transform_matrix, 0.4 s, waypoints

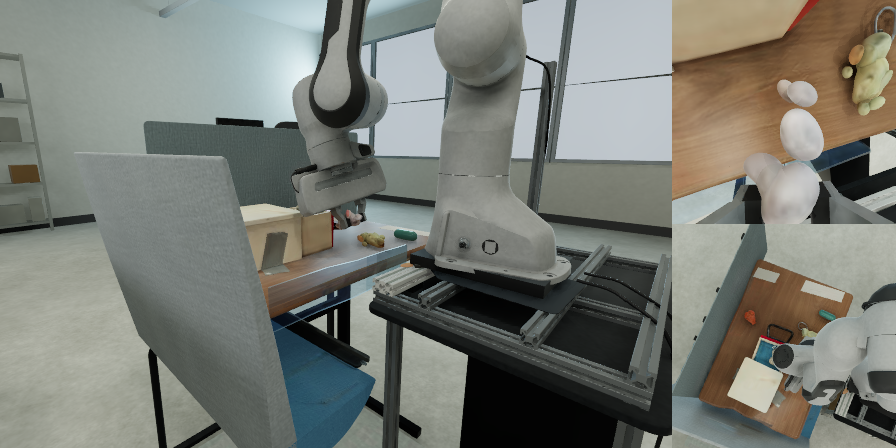R 210 62 87, -33 -12 -94, -18 -97 18, 25. Camera -238 576 229, 68 -70 -22, -72 -70 0
matrix: 0.928 -0.176 -0.328 0.210 -0.225 -0.967 -0.117 0.062 -0.296 0.182 -0.938 0.087; gripper: 0.025

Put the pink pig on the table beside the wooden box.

matrix: 0.952 -0.200 -0.232 0.213 -0.221 -0.973 -0.072 0.065 -0.211 0.120 -0.970 0.029; gripper: 0.023
